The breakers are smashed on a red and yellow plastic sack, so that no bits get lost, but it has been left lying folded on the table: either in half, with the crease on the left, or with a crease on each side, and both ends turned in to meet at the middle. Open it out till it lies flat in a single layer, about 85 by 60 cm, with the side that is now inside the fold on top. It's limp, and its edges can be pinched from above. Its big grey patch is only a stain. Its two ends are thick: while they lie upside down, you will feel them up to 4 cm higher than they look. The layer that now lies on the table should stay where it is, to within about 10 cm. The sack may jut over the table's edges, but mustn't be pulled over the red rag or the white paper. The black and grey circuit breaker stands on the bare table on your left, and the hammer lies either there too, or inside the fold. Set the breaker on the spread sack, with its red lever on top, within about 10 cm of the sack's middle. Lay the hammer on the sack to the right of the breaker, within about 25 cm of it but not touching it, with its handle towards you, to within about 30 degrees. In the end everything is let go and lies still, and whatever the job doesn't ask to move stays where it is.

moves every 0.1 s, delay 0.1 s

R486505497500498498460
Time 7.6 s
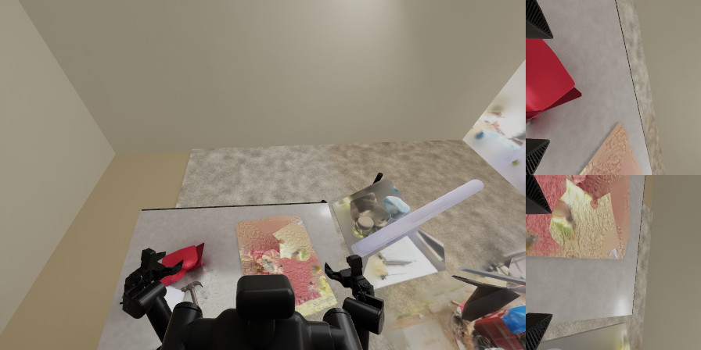C546 R589772367482558579597500522103e572761246 L394775375533558574592498461103e428767273

R473510494499497496460
R450518488498494494460
R436523485497492492465e501480463
R425527481496491492482e511478466
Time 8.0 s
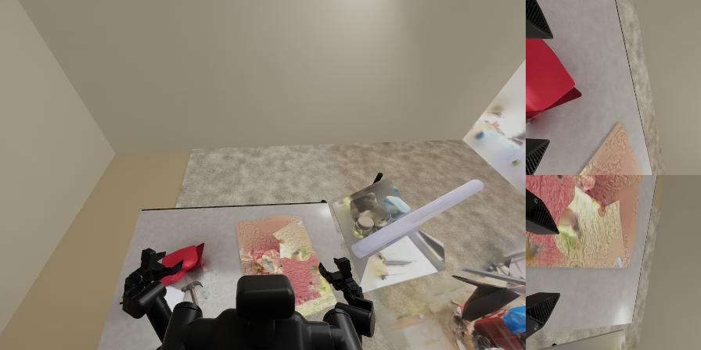C546 R577776365484560579596491526063e570758239 L394775375533558574592498461103e428767273

R425527480496490491491
R430531480496490492500
R438534481497491493500
R457532484497493495500
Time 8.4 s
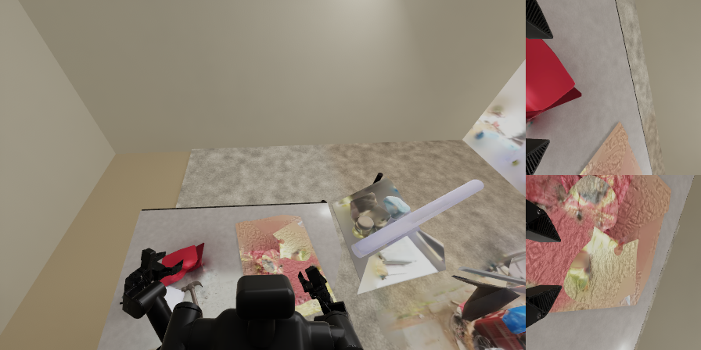C546 R552787358486565575591479536051e575752231 L394775375533558574592498461103e428767273

R473529487497495497500
R490516494499498498500
R496507497e506499501
Re506500502
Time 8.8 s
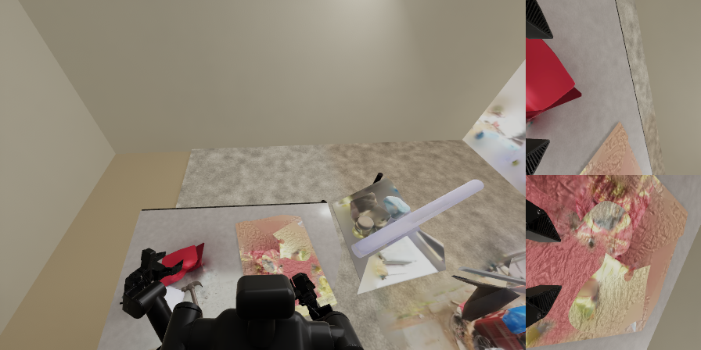C546 R543796354484567573588476541051e576750230 L394775375533558574592498461103e428767273

hold
hold
hold
hold
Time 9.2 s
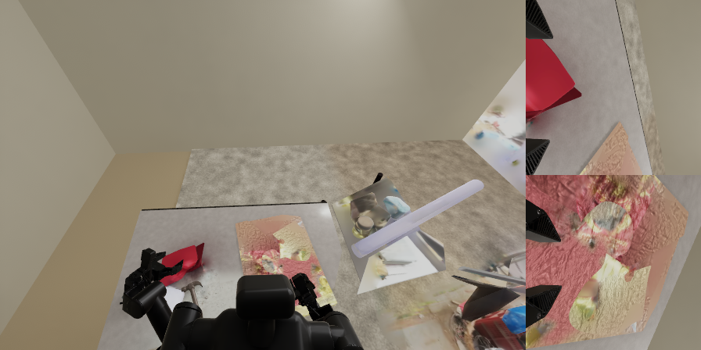C546 R543796354484567573588476541051e577750230 L394775375533558574592498461103e428767273

hold
R500509500
R500518500
R502521498
R502518498
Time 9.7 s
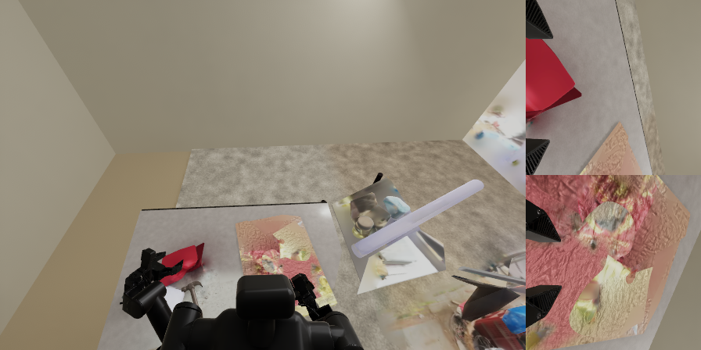C546 R543799355484567573588476541051e577750229 L394775375533558574592498461103e428767273

R502515499e506499501
R502514499e507499502
R502508500
R501503500
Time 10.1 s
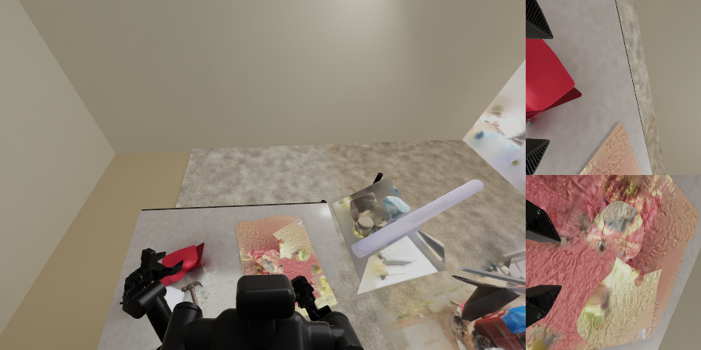C546 R543805354484567572588476541051e578749229 L394775375533558574592498461103e428767273

hold
hold
R500501500500499500460
R500501500500499500460
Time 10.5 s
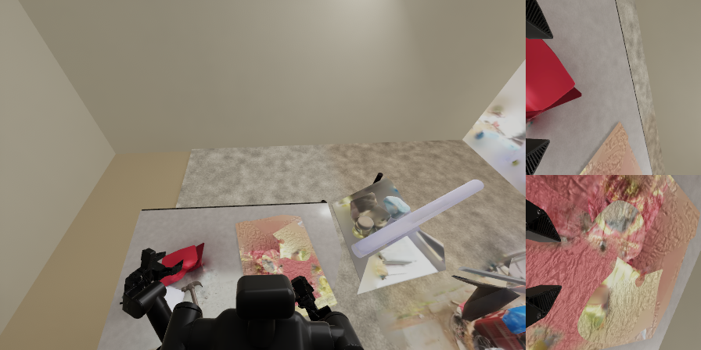C546 R543805354484567573588476541047e578749229 L394775375533558574592498461103e428767273

R501500500500500500460
R500500500500500500476
R499501499499500500485
R499501499499500500485
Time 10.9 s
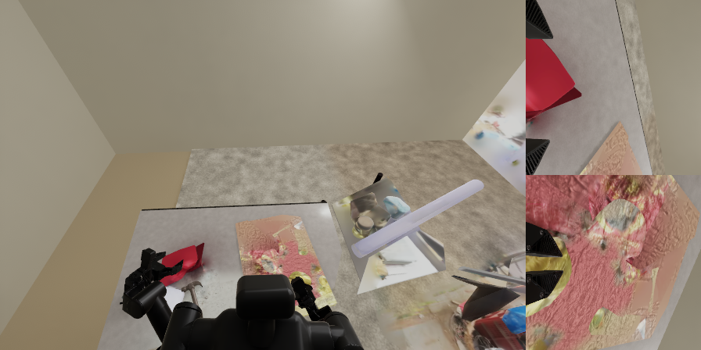C546 R543805354484567573588476542016e579749229 L394775375533558574592498461103e428767273

R499501499500500500485
hold
hold
hold
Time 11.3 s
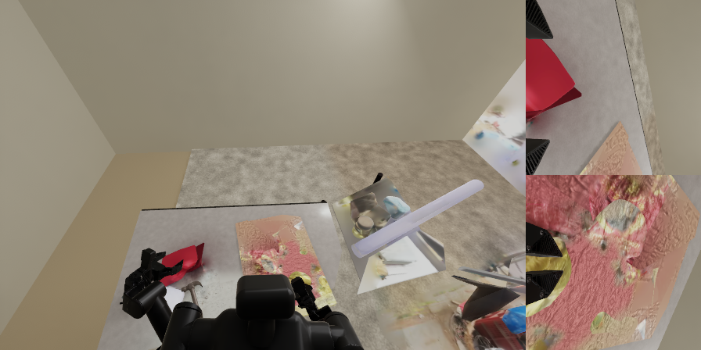C546 R543805354484567573588476542015e579749229 L394775375533558574592498461103e428767273

hold
R503492500499500505490
R506484501498499511490
R515473505498500515490
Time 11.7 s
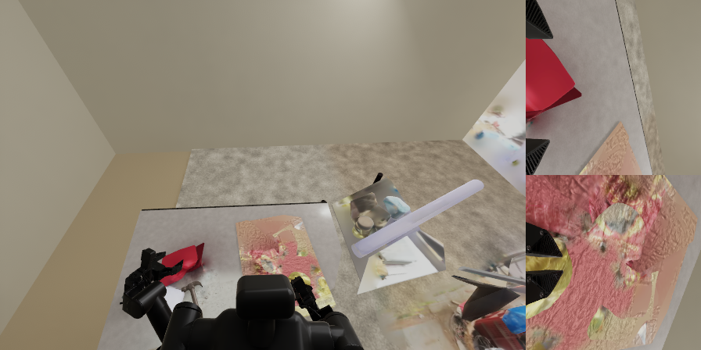C546 R542804353479568571588482543015e578749229 L394775375533558574592498461103e428767273

R520468507498501518490
R527465509497502520490
R532463510497503522490e501510514
R539461514498503524490e507514523
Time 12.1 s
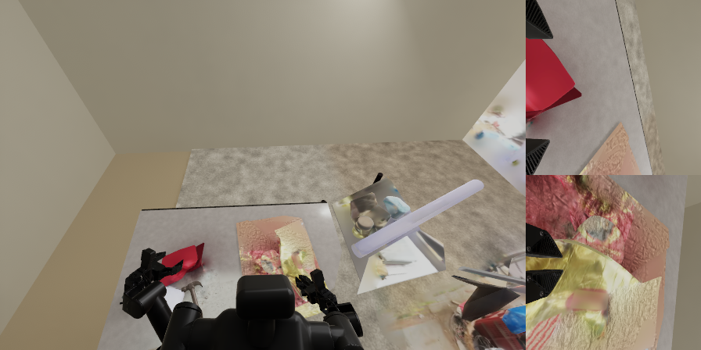C546 R546793354458563565589514544014e577751231 L394775375533558574592498461103e428767273

R545465514497503525490
R551469515496504526490
R553470516496503527490
R556476517496503528490e534504538
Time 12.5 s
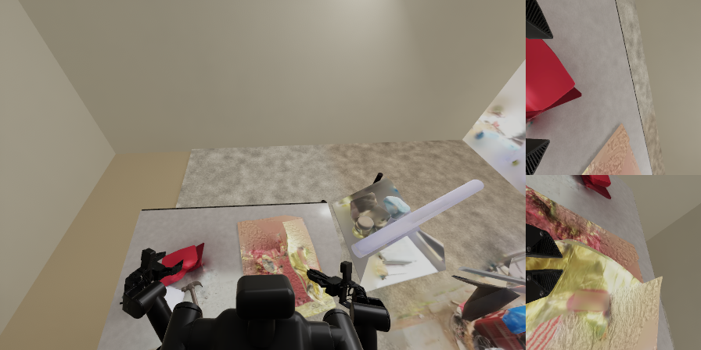C546 R560781357435547560575552541013e581756242 L394775375533558574592498461103e428767273

R557481517496503528490e538497535
R555490514495503528490
R553494513494502527490
R549500512494502526490
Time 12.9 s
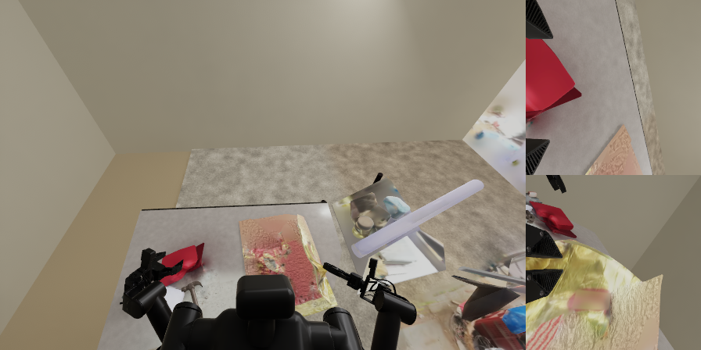C546 R579774361421520558546582534013e594756256 L394775375533558574592498461103e428767273

R545505512494501524490
R538510510495501522490e530482530
R534512509495501519490
R527514506495500516490
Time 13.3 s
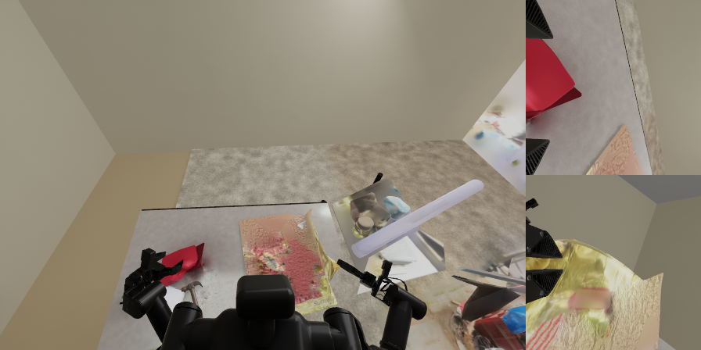C546 R595774365419495558514595528013e605750269 L394775375533558574592498461103e428767273

R522515506495500513490
R512512505497500506490
R503509503
R499507501498500497490
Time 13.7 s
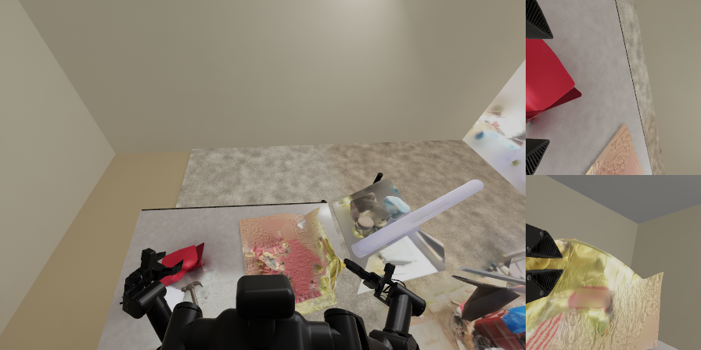C546 R603777367421483559497597525013e610746279 L394775375533558574592498461103e428767273

R499506500498500498490
R499506499
R499507499
R499506499
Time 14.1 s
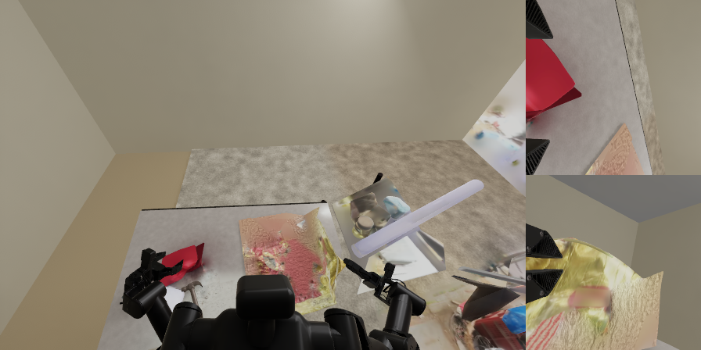C546 R603777367421483559498597524013e610746279 L394775375533558574592498461103e428767273

R499506499
R499506499
R499506499
R499506499
R499506499
R499506499
R499506499498500498540 L511500499499506502460
R499506499498500498540 L522501499499512504460
R500507500496500494540 L540502497498521508460
R502503502495501490533 L553503495497528511468e463487480
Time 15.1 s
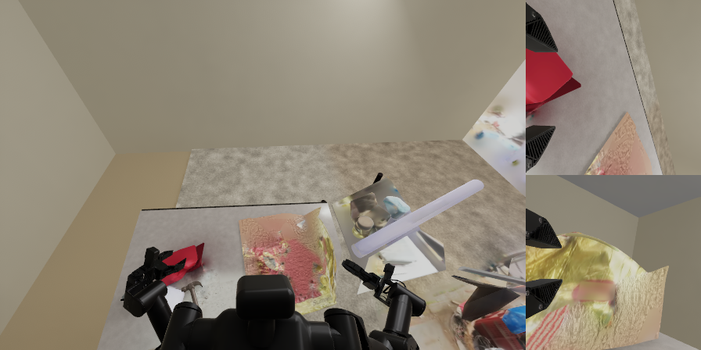C546 R602780367420488559501598521043e610746278 L400775375539560569587501450074e425766272

R504501501495502487521e507494482 L560504495496533512484e452482484
R505500500494502487512e506493481 L559508491495534514492
R505504498492502486500 L561506493496534513500
R504501500494502487500 L561503495496534513500e455477524
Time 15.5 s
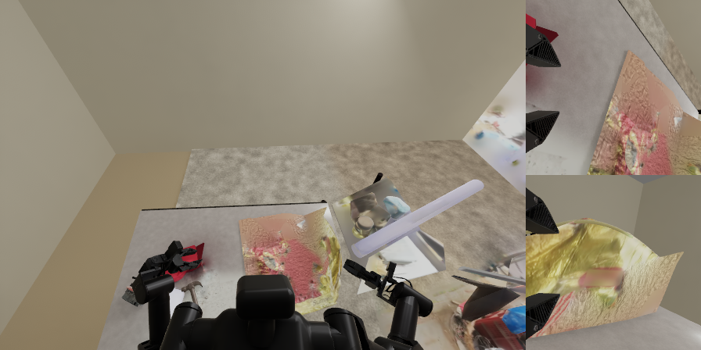C546 R603782367422508562519598511069e612744273 L424776373555571545555510417051e411760270

R506503501497502487500 L560502496497534513500e452471535
R509506502499501486500 L557504494497534514500
R511512502500500485500e506493490 L558506493499533514500
R513517501501500484500e506492489 L558506494501533514500e485476558
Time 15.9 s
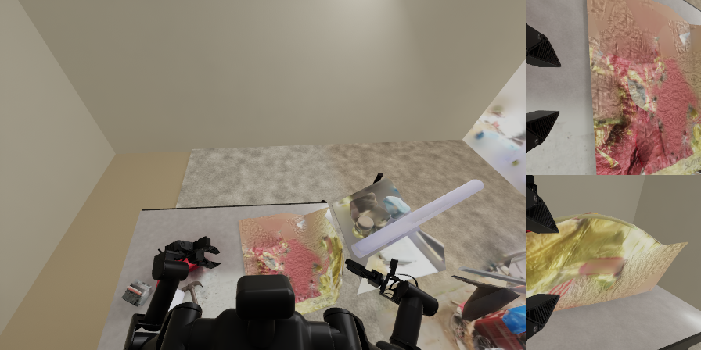C546 R606784368426525563537593507070e611744269 L449778371555582513509510401051e397751283

R513521498500500483500 L560507492506532515500e492478554
R512524497500500483500 L558508492512531516500
R512519501503499485500 L563509487514531515500
R513518502503499485500 L565511485513531514500
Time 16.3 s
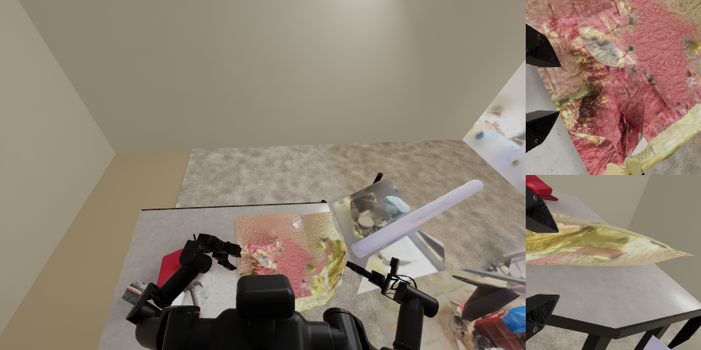C546 R612793369434540564558581509071e612743266 L472783367538593500463516409051e397746303

R513519502502499485500 L566512484513531513500e533496547
R513518502503499485500 L565513484513531513500e538493548
R514514503503500486500 L562512486514531514500
R515511503502500487500 L564513485514531514500
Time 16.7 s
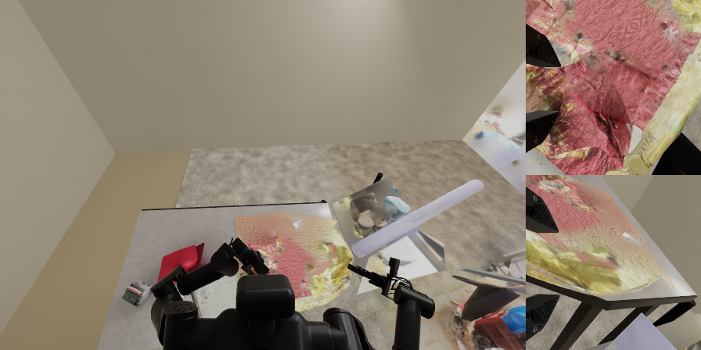C546 R618801370443551565574567512071e612743263 L497790361519598505425518436051e411746320

R518505504502499487500 L561513485513529513500
R519502504502499488500 L557514485512527513500e557484534
R519491504503500488500 L534517492509520510500e536480528
R518483504503500487500 L514517500507515507500
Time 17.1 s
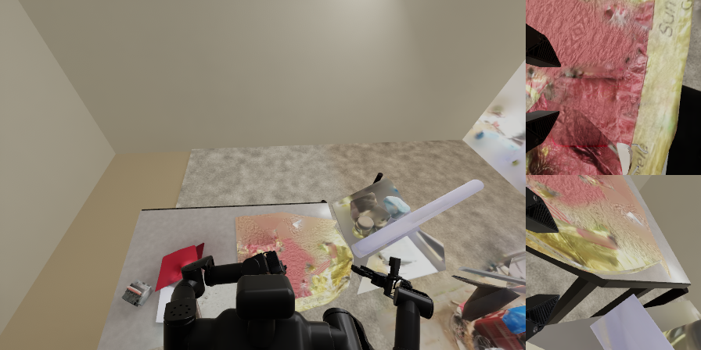C546 R625803371453558566584552514071e612743262 L520797355505598517404509473051e431744332

R513468504503499489500 L501511504504507504500
R506459503502499491500 L500504502
R502453503502500492500 Le500488510
R499451503502500493500 Le500485512
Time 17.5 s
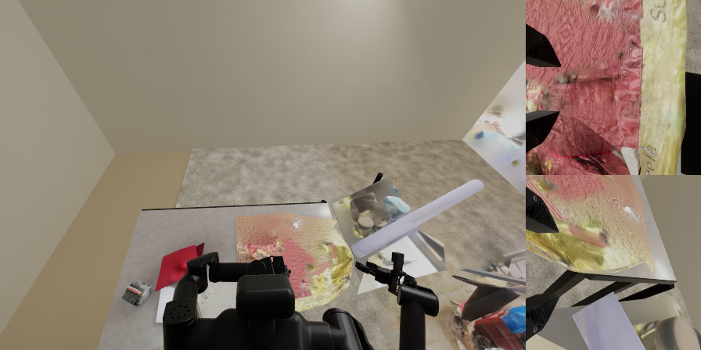C546 R629792372461563567590540515071e613740258 L522801355502598520402506482051e434741336

R499459502502500494500 L499498503
R500467502502499495500 L500498502
R500482501
R501491502e499502502 Le500491506
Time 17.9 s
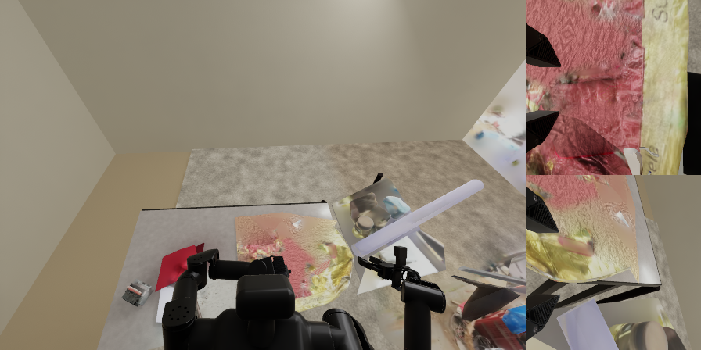C546 R628779372465564568593534516071e615738256 L521800356502598521402506482051e434738338

R500497501e498504502 Le500491506
R499496502
R499497502
R499497502
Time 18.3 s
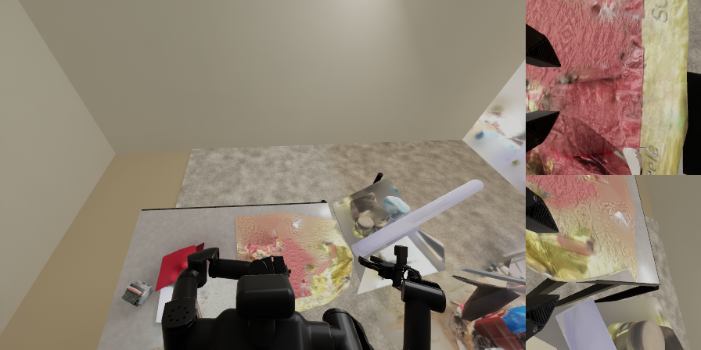C546 R629778372465564568593533516071e614738257 L521800356502598521402506482051e434736339

R500497501
R500498501
hold
hold
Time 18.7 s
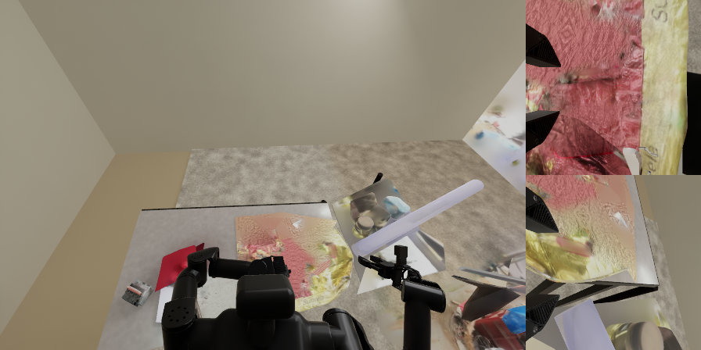C546 R628778372465564568593533517071e614738257 L521800356502598521402506482051e433736340

hold
L488502503500502500500
L477503506500503500500
L469508510500502501500
L471512510500503501500e473488500
L481516506e484492501
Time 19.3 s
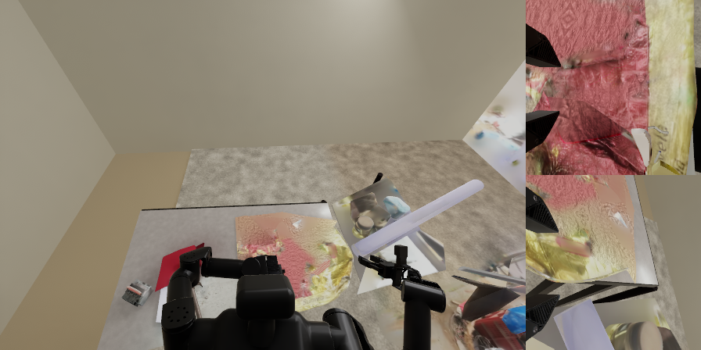C546 R628778372465564569593533517071e614738257 L514802357503598521401506487051e427734339

L491517504
L497516501
L498516500
L499510499
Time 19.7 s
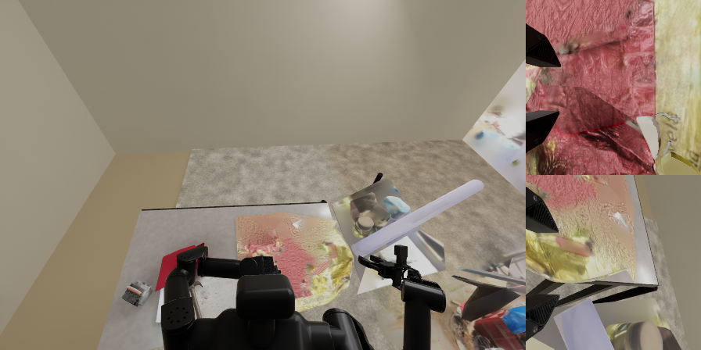C546 R628778372465564569593533517071e614738257 L510808359503598521401506488051e424733339

L499505499
hold
hold
hold
L499501500500500500460
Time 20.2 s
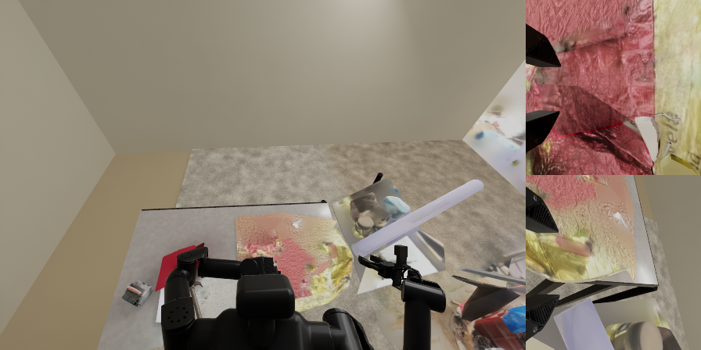C546 R628778372465564569593533517071e614738257 L510810358503598521401505488051e424733339

L500501500500500500460
L500501500500500500460
L500500500500500500477
L500500500500500500491
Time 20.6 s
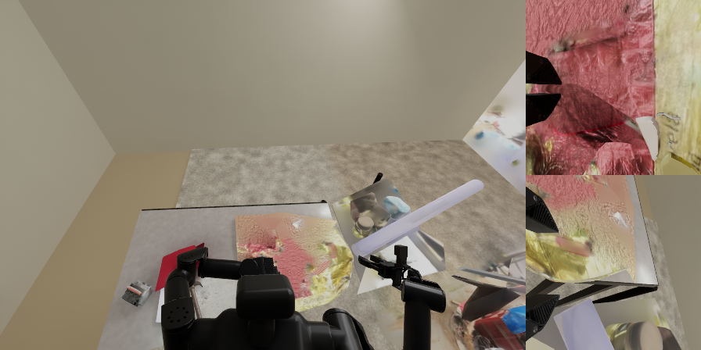C546 R628778372465564569593533517071e614738257 L510810358503598521401505488009e424734338

L500500500500500500492
L500500500500500500492
L500500500500500500492
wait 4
L503494500500500496492
L506488501500500491492
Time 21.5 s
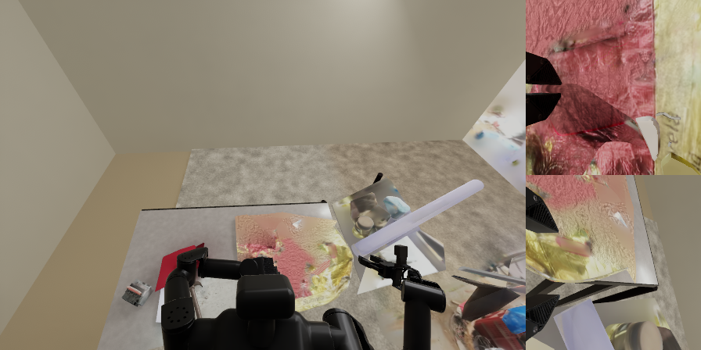C546 R628778372465564569593533517071e614738257 L511810358504598521401506488009e423734338

L506482501501499487492
L505478501502499485492
L502475501502500483492
L499473501502500482492
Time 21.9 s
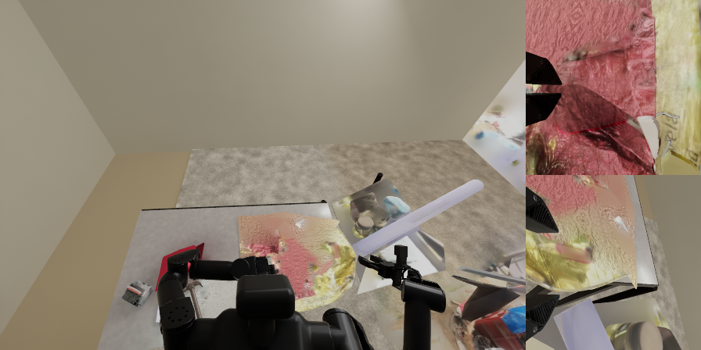C546 R628778372465564569593533517071e614738257 L514802359522595523404526488009e414732335

L492473500502499480492
L488472499502499479492
L477474498502499478492
L472474498502499477492
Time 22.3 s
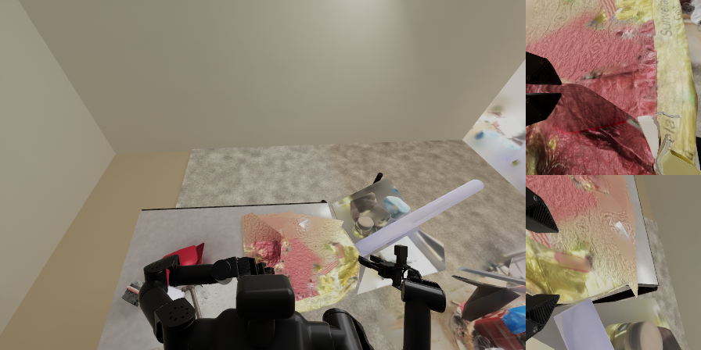C546 R628778372465564569593533517071e614738257 L513791358550582527417554490009e396728324

L464478498501498478492
L462479499502498478492
L459484498502498477492
L459487497502499477492
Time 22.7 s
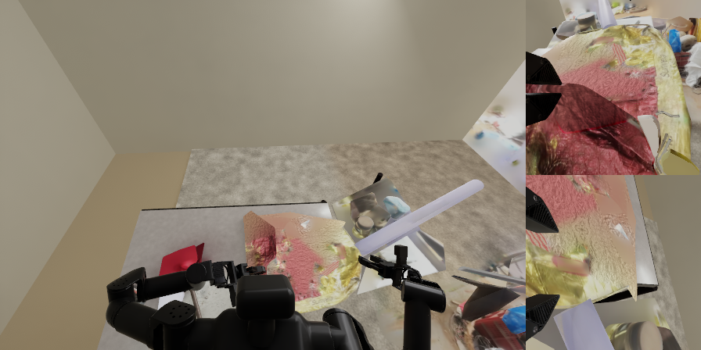C546 R628778372465564569593533517071e614738257 L502779357577557530442581494009e378716306

L456493499501498479492
L458496498501498479492
L459500497502499479492
L461503497501499480492
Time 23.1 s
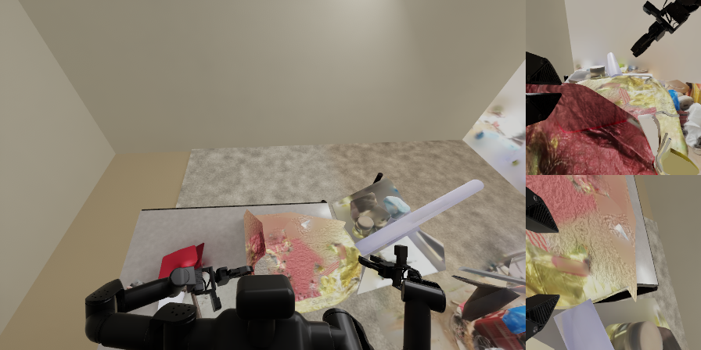C546 R628778372465564569593533517071e614738257 L487773355591526532474596498009e372708294

L465506498501499482492
L468507497501499483492
L473507497501500484492
L476509497501500485492
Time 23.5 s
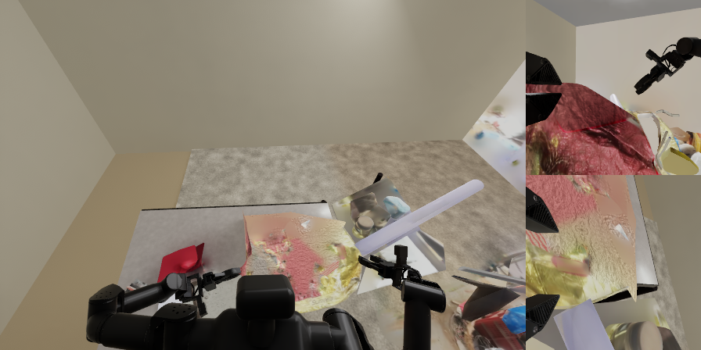C546 R628778372465564569593533517071e614738257 L473773354595498533502600501009e372711294

L482508498500500487492e508523502
L485509498500500490492e507521501
L491506499500499494492
L498504499
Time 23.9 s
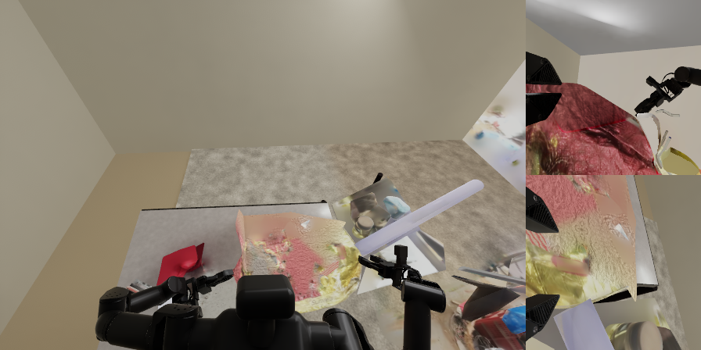C546 R628778372465564569593533517071e614738257 L466776353593482532518598503009e375718295

hold
hold
hold
L500499501500500500540
L500499501500500500540
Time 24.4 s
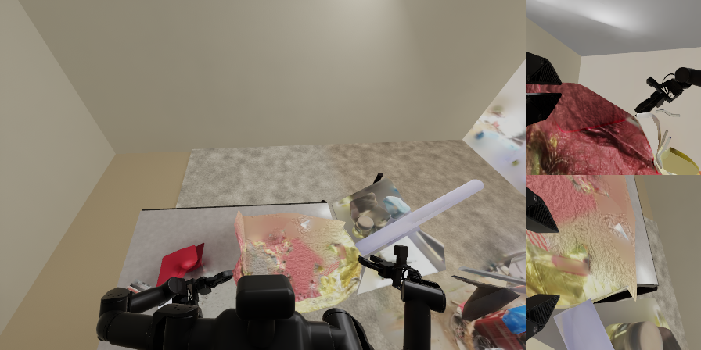C546 R628778372465564569593533517071e614738257 L465776353593481533519598502012e375719295

L500499501500500500540
L500499501500500500537
L500500500500500500524
L500500500500500500514
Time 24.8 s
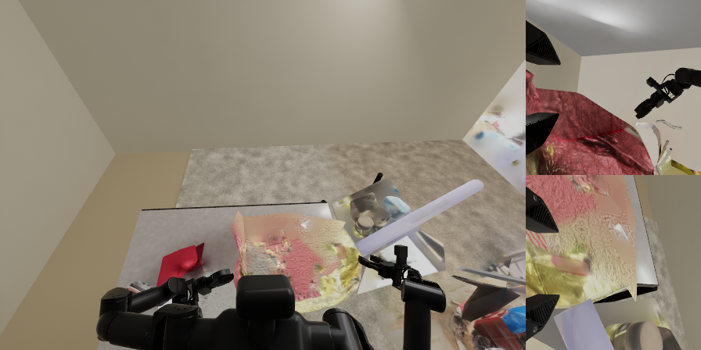C546 R628778372465564569593533517071e614738257 L466776353593481533519598502061e375719295

L500500500500500500505
hold
hold
hold
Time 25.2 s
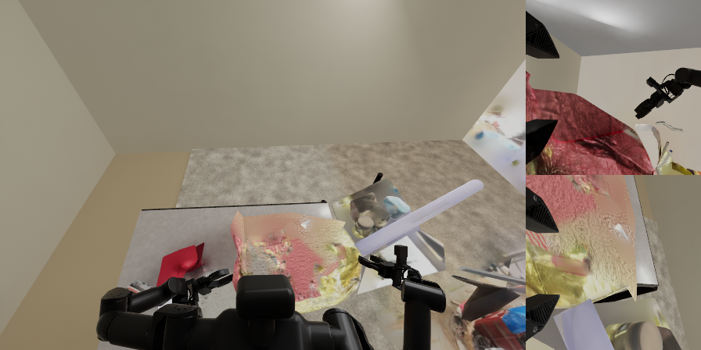C546 R628778372465564569593533517071e614738257 L466776353593481533519598502070e375719295

hold
L498504500500501506500
L497509500499502512500
L495509500499503516500
L494509500499503517500
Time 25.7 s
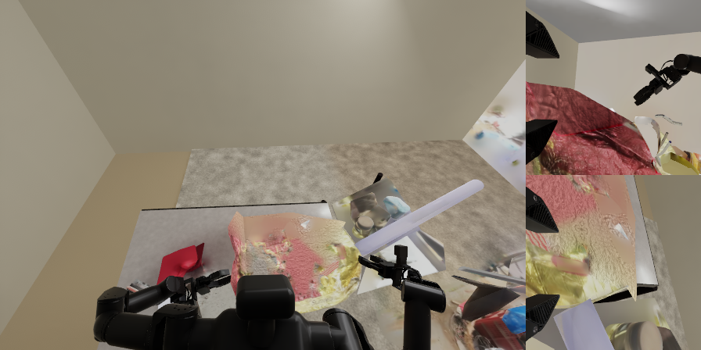C546 R628778372465564569593533517071e614738257 L465779352595493531508600500070e374716294

L493508501499503516500
L493509500499503516500
L493511500499503516500
L492513500499503516500
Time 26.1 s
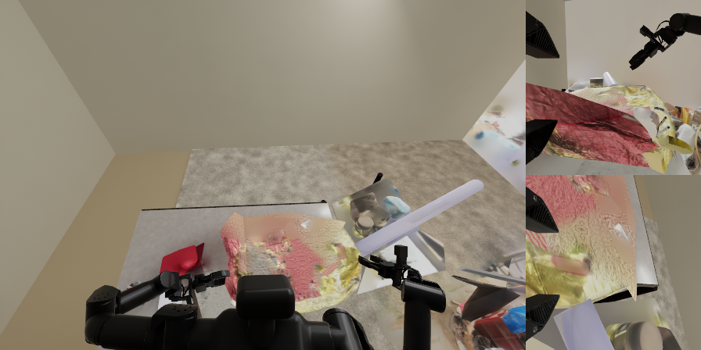C546 R628778372465564569593533517071e614738257 L463784352595517527483599497070e372709292

L492513501499503516500
L492513501498503516500
L492512501498503516500
L492512501499503516500
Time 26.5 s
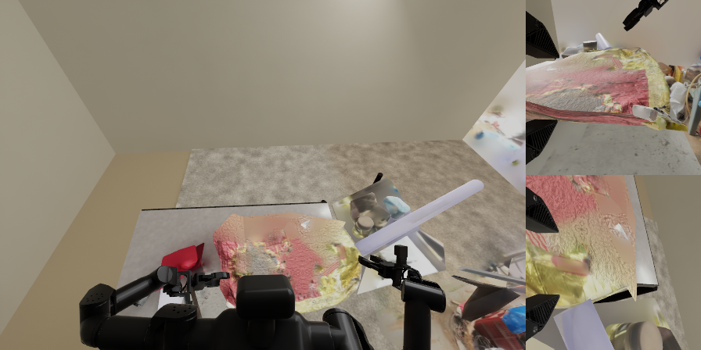C546 R628778372465564569593533517071e614738257 L459791351589541521460591494070e371705292

L492515501498503515500
L492518500497503515500
L492518501497502516500
L491517501498502516500
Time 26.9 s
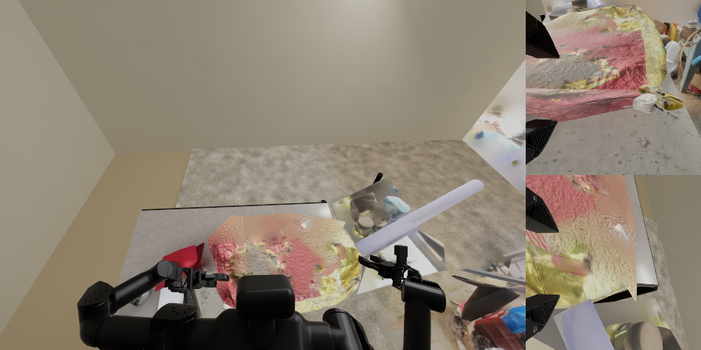C546 R628778372465564569593533517071e614738257 L455799351577562515439579492070e371705292

L487517499497503512500
L482519499497504510500
L474517499497502510500
L470511498497500510500
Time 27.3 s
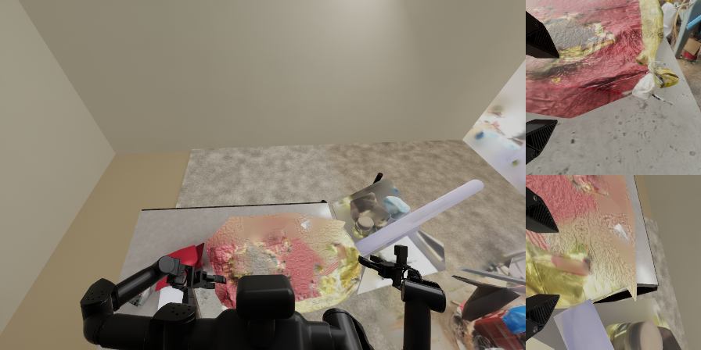C546 R628778372465564569593533517071e614738257 L448807350565575509425566492070e371705293

L465495493500492514500
L462481490503485517500
L461481479503483517500
L459488476502483517500
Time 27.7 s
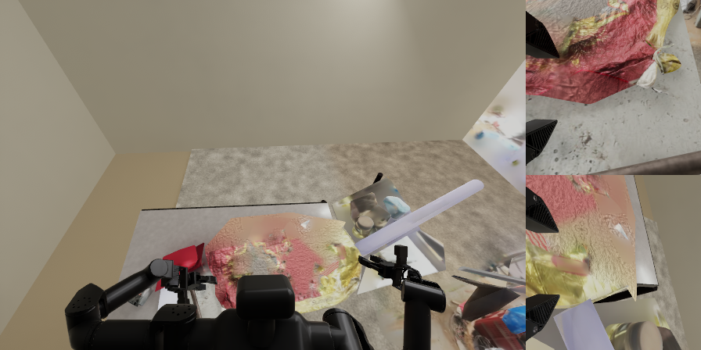C546 R628778372465564569593533517071e614738257 L434804348547587518415550481070e369696286

L459500474501483517500e502458475
L458508475502484517500e504467485
L467513473500488513500
L477511477499491509500
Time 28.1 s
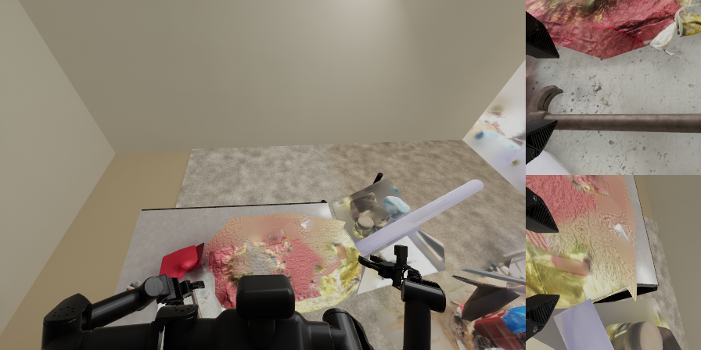C546 R628778372465564569593533517071e614738257 L418803341519593530413530462070e369681276

L488506488499495505500
L498503493
L500501498
L500501498
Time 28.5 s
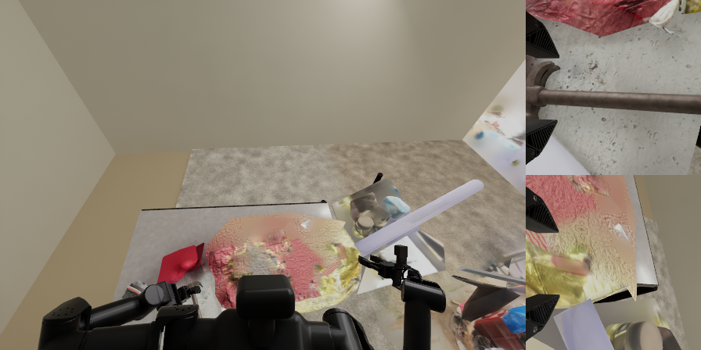C546 R628778372465564569593533517071e614738257 L413805337511595531414525456070e370680275

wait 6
L500511499500500500470
L499523499500500500470
L499526498499500500477
L500523498499500500492
